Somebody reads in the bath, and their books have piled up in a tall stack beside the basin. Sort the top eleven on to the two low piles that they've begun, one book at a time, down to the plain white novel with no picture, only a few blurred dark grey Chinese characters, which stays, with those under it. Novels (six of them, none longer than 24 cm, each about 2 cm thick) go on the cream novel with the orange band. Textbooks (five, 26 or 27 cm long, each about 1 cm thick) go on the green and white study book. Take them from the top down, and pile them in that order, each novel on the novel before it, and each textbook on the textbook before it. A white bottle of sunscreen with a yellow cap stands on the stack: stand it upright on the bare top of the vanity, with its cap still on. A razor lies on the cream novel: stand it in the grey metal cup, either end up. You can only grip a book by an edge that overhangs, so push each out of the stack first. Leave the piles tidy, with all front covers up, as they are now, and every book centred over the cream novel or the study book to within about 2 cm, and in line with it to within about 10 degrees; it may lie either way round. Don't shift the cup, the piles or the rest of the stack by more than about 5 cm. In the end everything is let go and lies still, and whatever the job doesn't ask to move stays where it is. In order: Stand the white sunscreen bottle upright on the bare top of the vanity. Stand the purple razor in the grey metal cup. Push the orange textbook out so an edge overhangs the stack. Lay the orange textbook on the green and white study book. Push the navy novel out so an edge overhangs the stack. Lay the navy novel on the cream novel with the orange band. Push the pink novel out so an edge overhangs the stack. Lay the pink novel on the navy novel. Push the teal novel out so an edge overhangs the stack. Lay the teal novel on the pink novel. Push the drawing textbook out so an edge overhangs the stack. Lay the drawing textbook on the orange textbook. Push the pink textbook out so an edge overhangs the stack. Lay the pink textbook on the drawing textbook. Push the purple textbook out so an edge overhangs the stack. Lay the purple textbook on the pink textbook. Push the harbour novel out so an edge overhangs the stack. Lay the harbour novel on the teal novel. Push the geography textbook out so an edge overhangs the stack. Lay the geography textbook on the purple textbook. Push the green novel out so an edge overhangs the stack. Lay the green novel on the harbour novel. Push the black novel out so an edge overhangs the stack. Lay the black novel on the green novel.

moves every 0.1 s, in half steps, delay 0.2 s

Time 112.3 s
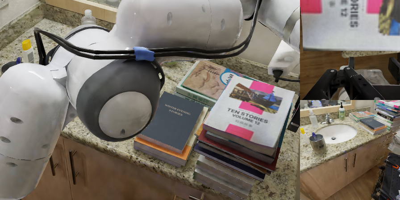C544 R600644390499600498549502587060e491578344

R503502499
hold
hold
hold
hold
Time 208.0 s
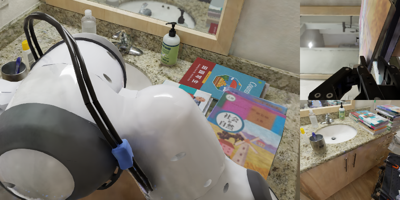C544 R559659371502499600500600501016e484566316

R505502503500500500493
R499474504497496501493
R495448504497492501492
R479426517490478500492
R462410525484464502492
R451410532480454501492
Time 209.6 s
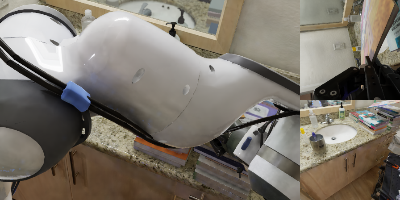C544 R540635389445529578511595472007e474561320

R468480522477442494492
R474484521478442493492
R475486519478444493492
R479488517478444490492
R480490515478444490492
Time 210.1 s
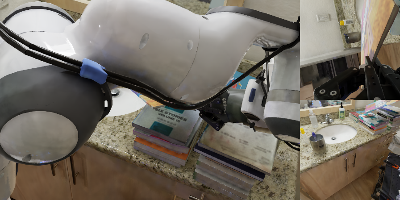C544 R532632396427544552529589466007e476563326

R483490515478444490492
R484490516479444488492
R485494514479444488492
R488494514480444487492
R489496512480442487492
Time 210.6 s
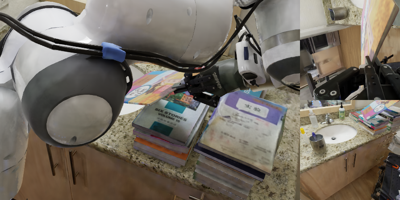C544 R525630402421557521550580468007e479567334

R492496509481442485492
R493496507481442485492
R494494508483444486492
R496494507483444486492
R496492507483444486492
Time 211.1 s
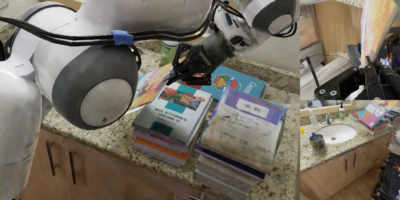C544 R520630408428569489569569479007e480571343

R498492503484444484492
R498492503486444485492
R499490502486446485492
R500490500486446485492
R502490494488446485492
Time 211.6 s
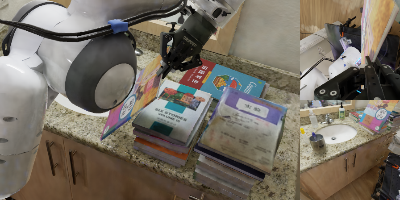C544 R516630412447577463582557500007e477574352

R503490492491446484492
R505488489494446484492
R507488486497446483492
R505486482498446484492
R503486478497446486492
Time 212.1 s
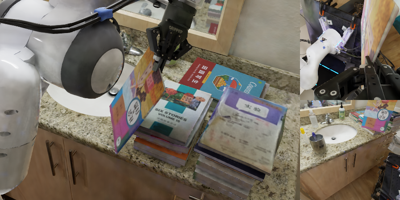C544 R515629416474581447585545527007e470573355

R501484481498444489492
R500484486494442491492
R499482494492442494492
R501482503491442496492
R503480514487442498492
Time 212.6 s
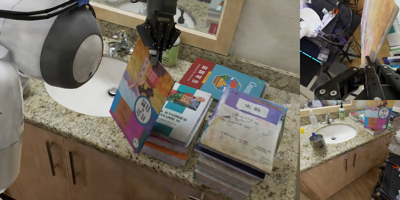C544 R513627419500583445575536555007e462568353

R505480521484442502492
R507476529482442502492
R509474537479442505492
R511474548477444506492
R511474558477444506492
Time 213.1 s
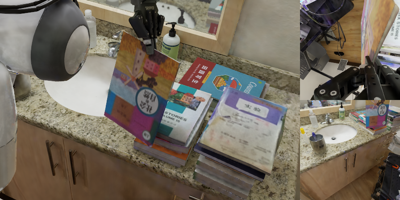C544 R510623426522581445551538577007e458567354

R516478566477446506492
R519482568475446505492
R525486570473448504492
R527490571474448502492
R529494571476448500492
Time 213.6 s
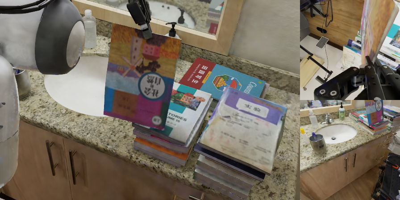C544 R509619438540576449521547586007e455570359

R529498571476446500492
R533500569475446498492
R534500567476446496492
R535504565476448493492
R538508562476448493492
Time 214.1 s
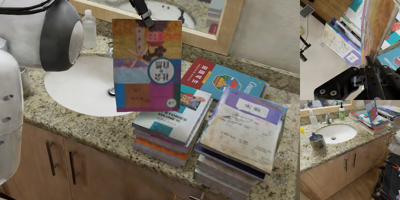C544 R510619452557572459491554584007e453573363

R538512555477450491492
R537512545477454491492
R536512532478462490492
R533506512481474492492
R530504506484478492492
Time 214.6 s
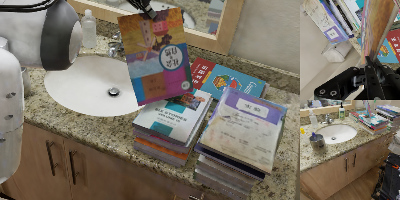C544 R513621466569567475469560574007e452574365

R530502501484482492492
R530500501484482492492
R531500497486484493492
R531498497486484493492
R531498497486484493492
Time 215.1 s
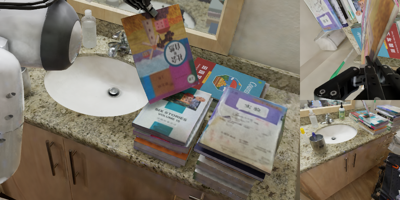C544 R514623471573565481462563568007e452574365

R532498493486484493492
R532496488487488494492
R532496481487494494492
R532494478487496494492
R530494477489498495492
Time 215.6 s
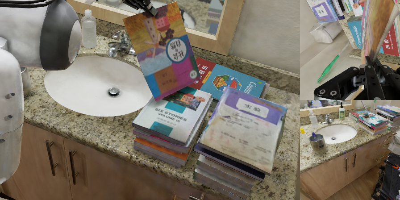C544 R514624474575564486457564564007e452574364

R530494477489498495492
R530494477490498493492
R526494479492500494492
R517498485493500496492
R506498492
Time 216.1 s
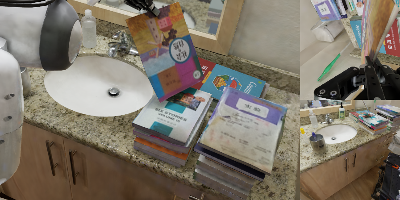C544 R517623472577562484458567561007e453573363

hold
R496498499
R497498501
hold
hold
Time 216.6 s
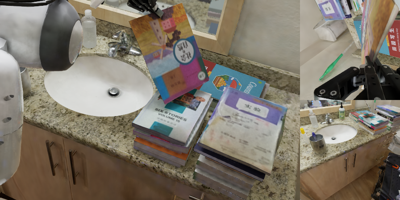C544 R518623471577561484458568560007e453573363

R510500517493496496492
R522502535486492488492
R538506557479486481492
R554514578474484475492
R547518570480488479492
R552522576479488478492
R556522581477486477492
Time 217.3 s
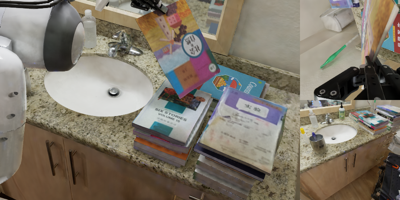C544 R524623477585550485462579547007e453578368

R550514575480488479492
R555524579480486479492
R560530582479484478492
R558530575480484479492
R563542572480484479492
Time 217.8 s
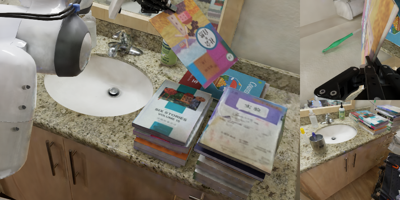C544 R532626486592536486470590532007e455588377

R563552567481484478492
R567556565481484478492
R564566551485486480492
R562576540487488484492
R559580530488488485492
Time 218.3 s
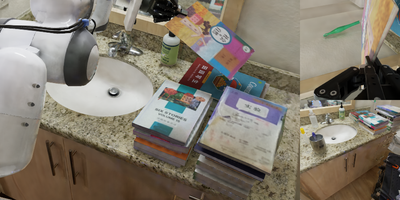C544 R543635494597523491479596517007e457599383

R545560526492492490492
R546564517496494492492
R547568513499494494492
R552578509500494493492
R543568508502494494492
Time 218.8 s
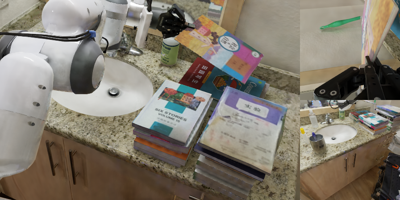C544 R551647495599516494484598508007e460607386

R543576505502494494492
R541582504502494494492
R542584502502494494492
R536586500502496497492
R529582503
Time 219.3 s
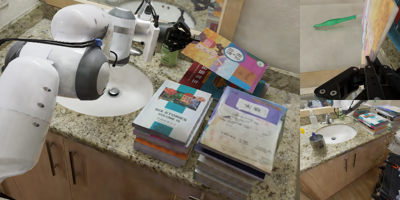C544 R558660494599513496488599505007e462612388

R523570506504496498492
R518556510505496496492
R515536513507496497492
R514532515507498497492
R514528515507498497492
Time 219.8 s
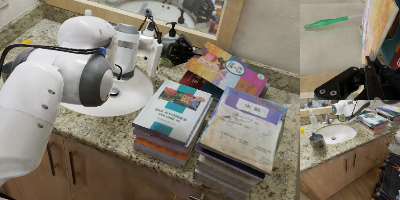C544 R561671492599512496488599503007e464617389

R514528515506498499492
R513532513506498499492
R513532513507498500492
R513532513508498498492
R515530513508498498492
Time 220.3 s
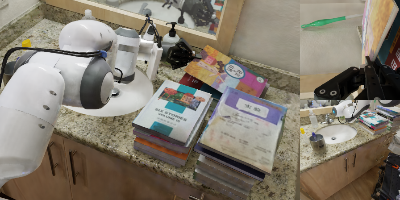C544 R561675493599512496488599503007e464620389

R515524513507498497492
R515520513506498499492
R513514513506498499492
R513512513506498499492
R513512513506498499492
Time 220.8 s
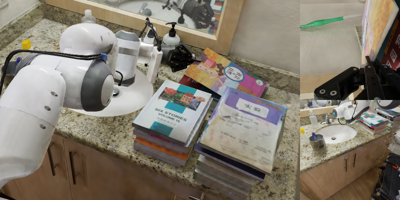C544 R561677492599512496489599503007e464622390

R511512512506498499492
R509512511506498499492
R507508507
R504504505
R502502504
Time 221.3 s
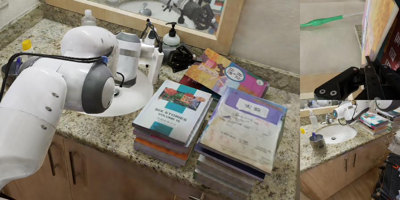C544 R562678494599511497489599505007e464624390

R499500502
hold
hold
hold
hold
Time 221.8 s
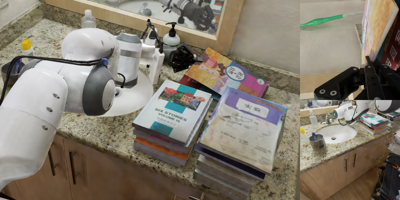C544 R563678494599510498490599506007e465625390

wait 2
R501490498496500507540
R506478499492498512540
R508470498490498518540
R509466494487500523540
R504484491489500534531
R498506489490500544522
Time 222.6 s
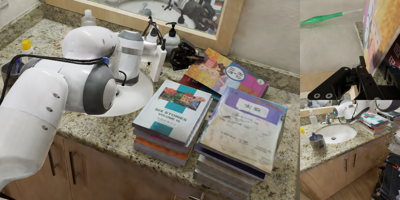C544 R564675496599515499485599504038e466623389

R493522488491500552512
R490530486493500556500
R475524488493498549500
R458518491494498542500
R435506492494498534500
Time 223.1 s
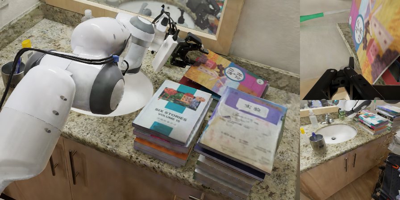C544 R565677495591542499459591503060e470617387

R415500490493498529500
R417454483494500530500
R427414472493502532500
R455386438500512532500
R478378408506522531500
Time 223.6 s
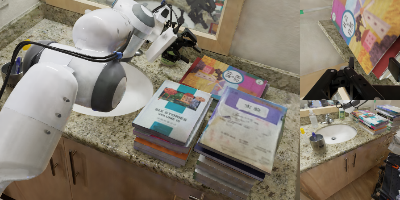C544 R555673498582557501443582505060e471609383

R502394380511530529500
R512414365514534529500
R516440366514534526500
R513458374513534523500
R508474389513530521500
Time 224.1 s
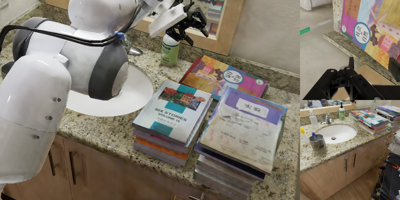C544 R559650485572570498433570525060e473593374

R506482398513528521500
R511484401514528519500
R511486409514526519500
R519486409514526519500
R522488411516526518500
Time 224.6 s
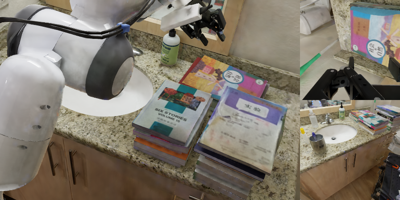C544 R567642468562578494434557548060e475582364

R521490415515524517500
R524496415516526518500
R527498414516526518500
R522502421515524517500
R527508421516526518500
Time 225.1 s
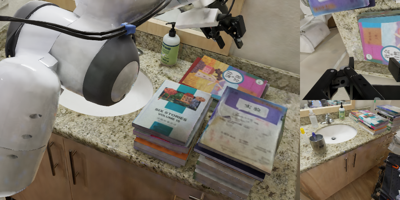C544 R575638456555583494438545564060e478578357

R531514422518528520500
R526516430515524517500
R531524429515526517500
R534530432516526518500
R529532440516524516500
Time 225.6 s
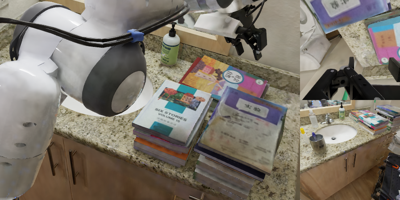C544 R586637444546589496447531579060e481576351

R533538440518524517500
R535546441518526520500
R530548448516524518500
R522560457513520516500
R510568471508514513500
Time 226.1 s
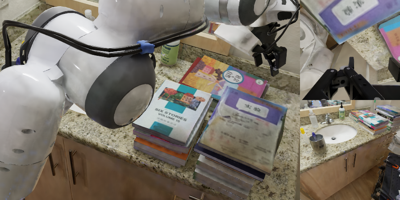C544 R596641432538592501459516590060e485576347

R499572480505510511500
R492568487503506509500
R487550491502504508500
R483544493500502507500
R480538494500500507500
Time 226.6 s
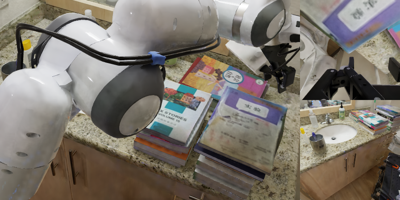C544 R601649428535594503465510593060e489578346

R479540495
R479542495
R480542494
R480542494
R480540494
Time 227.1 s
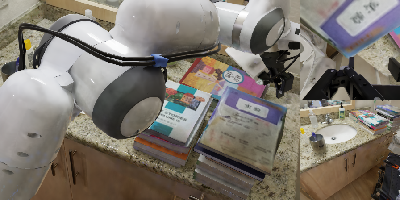C544 R601653428535594504465509593060e489578346

R480532494
R480526494
R481522497
R481520497
R481520497
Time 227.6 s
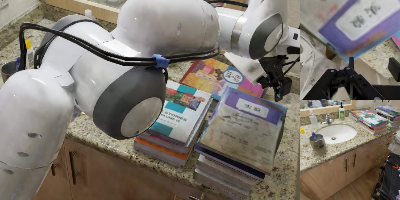C544 R601655427534594504465509593060e489578346

R481520497
R483518496
R485512497
R489504498
R493498500
R494494501
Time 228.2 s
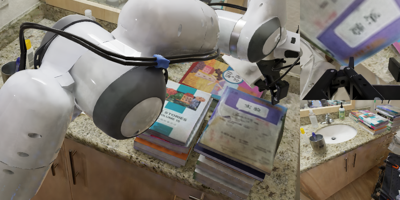C544 R599658427532595503465508593060e489578346

R496494499
R497494498
R498496496
R498498496
hold
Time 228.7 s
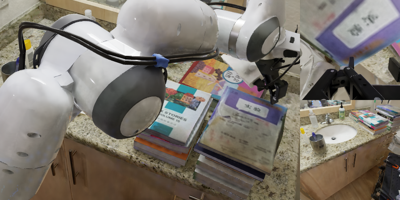C544 R598658427532595504465508593060e489578346

hold
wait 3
R501514498
R501526498
R502530501
R504528505
